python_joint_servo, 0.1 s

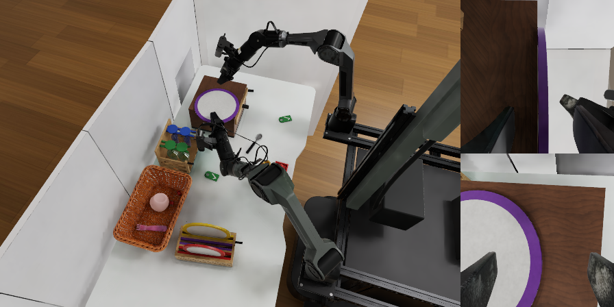R joints -7 111 -88 24 42 -24, 509 -301 200, 55 22 -81, 14 -97 -17, 68. L joints -35 145 -92 29 -53 -107, 488 -127 137, 54 -84 1, 0 1 100, 46. Camera 206 568 1107, 15 -50 -85, -96 -29 0
right.servo_j([-0.122, 1.929, -1.543, 0.415, 0.728, -0.423])
right.gripper.move(0.068)
left.servo_j([-0.615, 2.534, -1.600, 0.498, -0.917, -1.863])
left.gripper.move(0.046)

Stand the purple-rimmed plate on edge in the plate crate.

right.gripper.move(0.067)
left.servo_j([-0.615, 2.536, -1.602, 0.497, -0.915, -1.866])
